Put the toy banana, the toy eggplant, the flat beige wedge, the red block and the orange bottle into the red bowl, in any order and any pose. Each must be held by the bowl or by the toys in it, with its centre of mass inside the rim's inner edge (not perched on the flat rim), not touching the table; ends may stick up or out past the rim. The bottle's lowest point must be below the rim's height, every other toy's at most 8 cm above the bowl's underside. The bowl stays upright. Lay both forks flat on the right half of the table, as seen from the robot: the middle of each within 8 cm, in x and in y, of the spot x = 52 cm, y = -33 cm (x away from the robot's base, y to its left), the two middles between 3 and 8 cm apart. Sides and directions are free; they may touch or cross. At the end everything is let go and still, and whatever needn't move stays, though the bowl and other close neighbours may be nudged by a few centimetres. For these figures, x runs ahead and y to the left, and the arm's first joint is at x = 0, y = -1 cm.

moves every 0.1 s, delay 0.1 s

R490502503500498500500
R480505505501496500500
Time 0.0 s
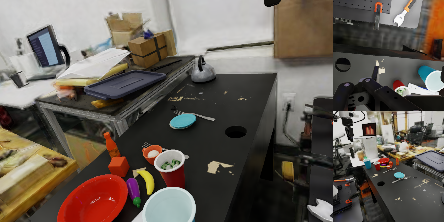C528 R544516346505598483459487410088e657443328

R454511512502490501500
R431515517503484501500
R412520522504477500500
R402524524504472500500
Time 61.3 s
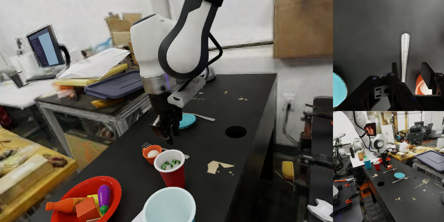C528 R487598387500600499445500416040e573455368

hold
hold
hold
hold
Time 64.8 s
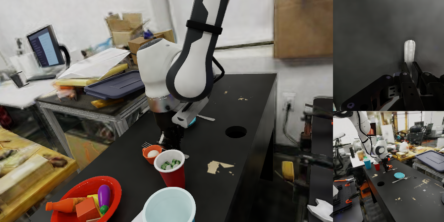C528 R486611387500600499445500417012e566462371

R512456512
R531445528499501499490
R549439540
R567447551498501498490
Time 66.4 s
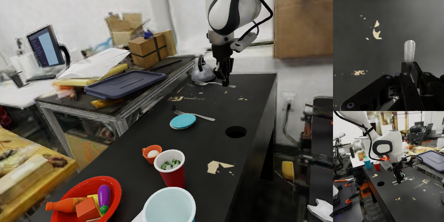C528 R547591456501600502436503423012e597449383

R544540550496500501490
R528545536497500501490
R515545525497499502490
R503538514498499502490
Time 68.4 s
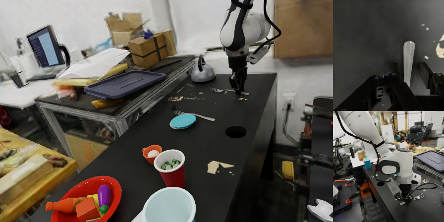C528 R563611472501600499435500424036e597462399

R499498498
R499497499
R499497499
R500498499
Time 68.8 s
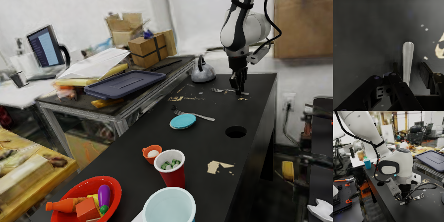C528 R563611472500600499435500424036e597462399

hold
hold
hold
hold
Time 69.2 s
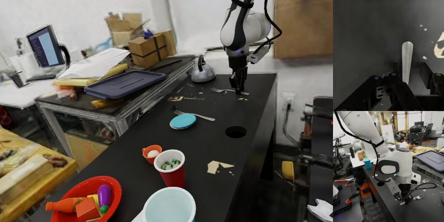C528 R563611472500600499435500424036e598461399

hold
R499493500
R499485500
R494467496
R490452490
R475443476499499499500
R462440463
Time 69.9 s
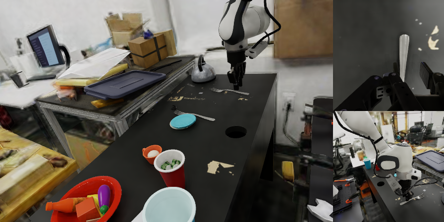C528 R561603472499600501436500423036e598457395

R448452449
R440466441498500498500
R436482437
R437493439498500498500
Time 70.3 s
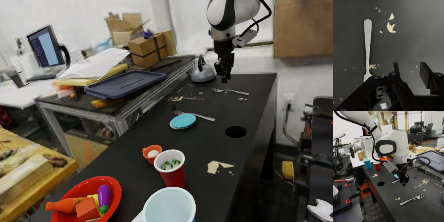C528 R544589459498600500438499422036e597449384

R437504444
R436511449
R446519460500501497500
R455528470
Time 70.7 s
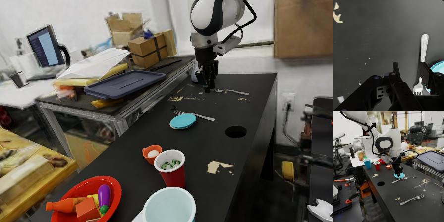C528 R524588441498600499439498421036e591448378

R471532486
R481534499
R490525506
R496516509
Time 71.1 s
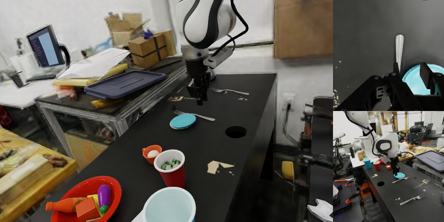C528 R517595432499600497439498421036e586451378

R496508509
R496504510
R495504509
R495504509
R495504509
R495504509
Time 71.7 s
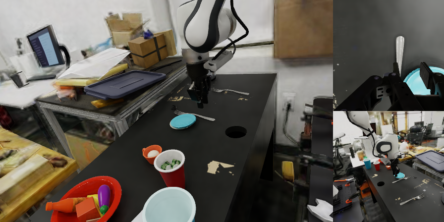C528 R517597432499600497439498421036e585452379

R495504508
R496505505
R497505502
R499503501
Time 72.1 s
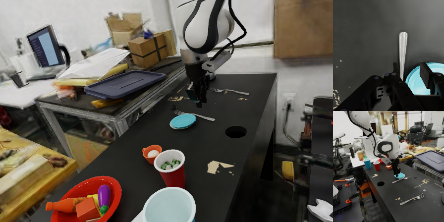C528 R516597434500600499438500421036e584453380

hold
hold
R501498500
R501498499
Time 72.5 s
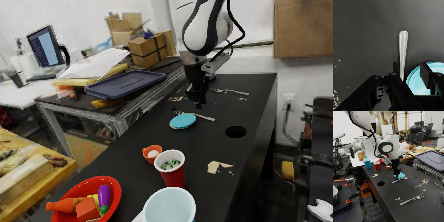C528 R515598434501600499438500421036e583454381

R501498499
R501498498
R501499498
R501498498
R501498498
R501499498
R501499498
R501499498
R502499499
R502499499
R502499499
R500507502
R499516505
R499528506
R498538506
R496539507
R494537508
R492529509
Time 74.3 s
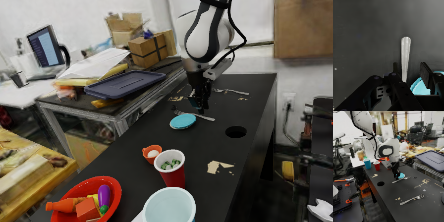C528 R517605433502600498438500421036e581457383

R492522509
R495515506
R499510502
R499508502
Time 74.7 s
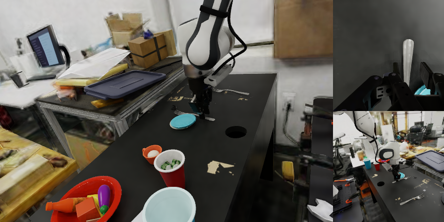C528 R517610433502600498438499421036e579460385

R499507502
R499507503
R499507503
R499506502
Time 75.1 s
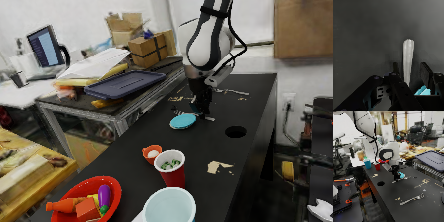C528 R517610434501600498438500421036e579460385

R499505501
R499503501500501501464
R499501501500501500464
R499499501500501500467
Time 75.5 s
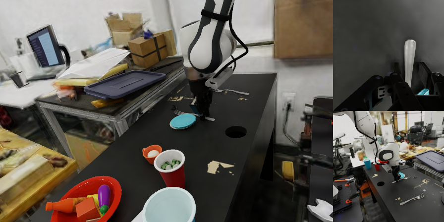C528 R517612434501600499438500421028e578461385

R499499501500501500477
R499499501500500500487
R499499501500500500488
R499499501500500500488
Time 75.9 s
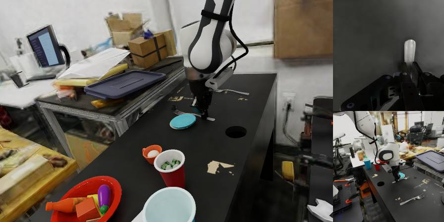C528 R517612434500600499438500422012e578461385

R499499501500500500488
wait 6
R501494501
R503488502
R511476508
R519464513
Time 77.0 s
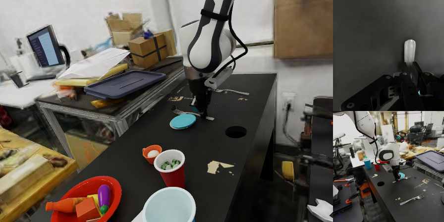C528 R516611435500600500438500422012e579460385

R540460525
R559460535498500499490
R574473543498501500490
R581485546
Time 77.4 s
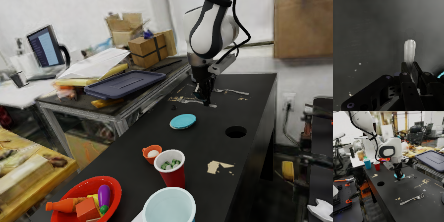C528 R525602445500600502436502423012e584456385

R575502539
R567514531497500500490
R546522518497499501490
R529529510
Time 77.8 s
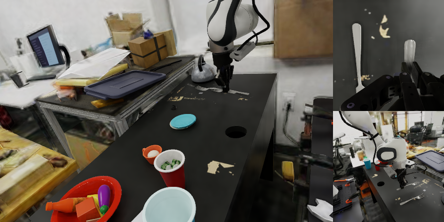C528 R547601460502600501435502424012e593455389

R513529504
R504527501
R499521501
R498516502
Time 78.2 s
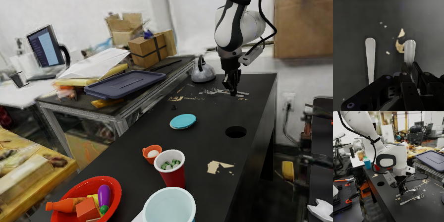C528 R553608462502600500435501424012e594458393

R499510501
R501506498
R501503498500499502524
R501502498500499502524
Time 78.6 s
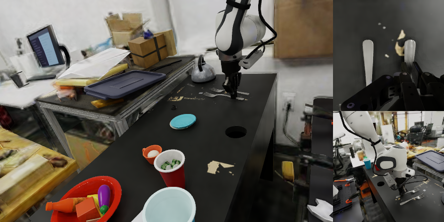C528 R553611461502600500435501424012e593459395

R501502498500499502524
R502502498499499502514
R502502498499499502505
R502502498
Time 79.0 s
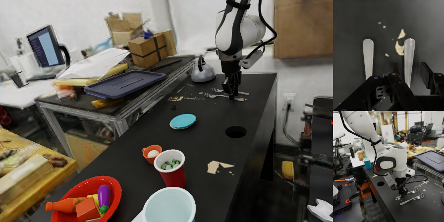C528 R553610462501600500435501424036e593459395

R502502498
R500502497
R499501497
R498500498
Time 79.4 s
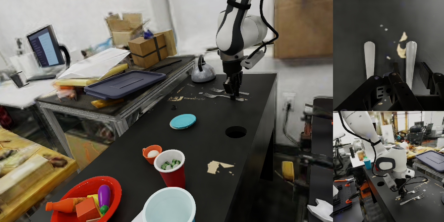C528 R554611461500600499436500424036e593459395

R498500499
hold
hold
hold
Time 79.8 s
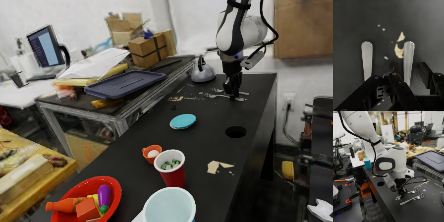C528 R554611461500600499436499423036e594459395

hold
R500492501
R500485501
R500467501
R500449500
R502433497
R504423494
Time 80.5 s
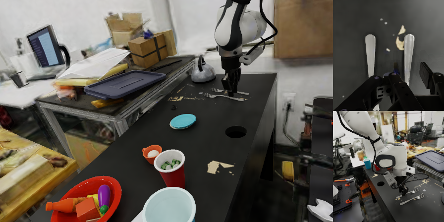C528 R553605463499600500435499424036e595456392

R505432491
R507445489
R507467488
R507483488
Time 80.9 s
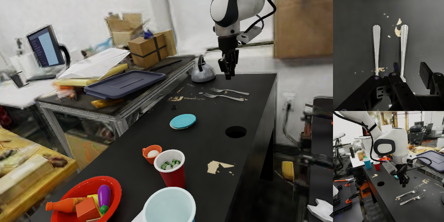C528 R552586464498600501436500424036e599448383

R506493490
R505497491
R505496493
R504496494
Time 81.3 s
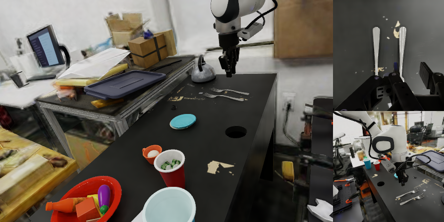C528 R553585462499600500436500424036e601447381

R504495495
R503495496
R502496498
R501498499
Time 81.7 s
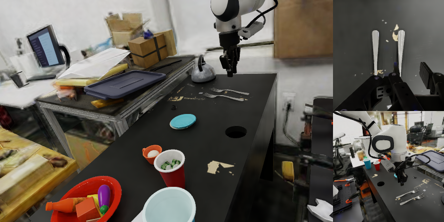C528 R553584461500600499436499423036e601446381

hold
hold
hold
hold
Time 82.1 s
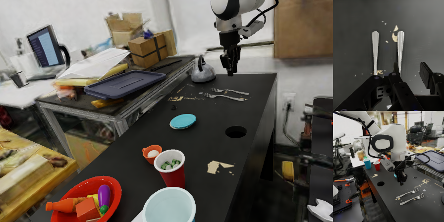C528 R554583461500600499436499423036e601446380

hold
hold
hold
hold
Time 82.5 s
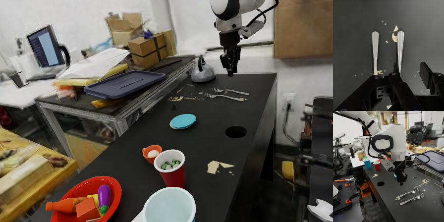C528 R554583461500600499436499423036e601446380

hold
hold
hold
hold
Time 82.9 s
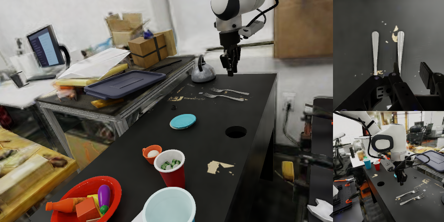C528 R554583461500600499436499423036e601446380

hold
hold
hold
hold
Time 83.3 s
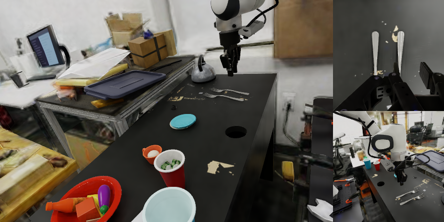C528 R554583461500600499436499423036e601446380

done
